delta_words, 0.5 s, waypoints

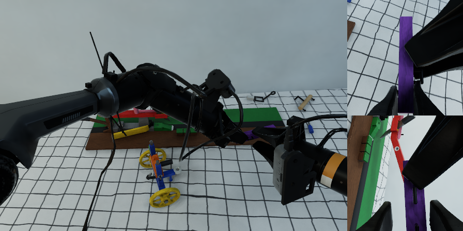R 155 357 290, -60 28 75, -14 -96 24, 30. L 116 352 298, 81 59 -4, 14 -26 -96, 12. Camera 550, -4 70 72, 100 5 0

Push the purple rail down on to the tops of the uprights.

R left 1 away 2 tipaway 0 close 25 L right 0 ccw 1 close 12
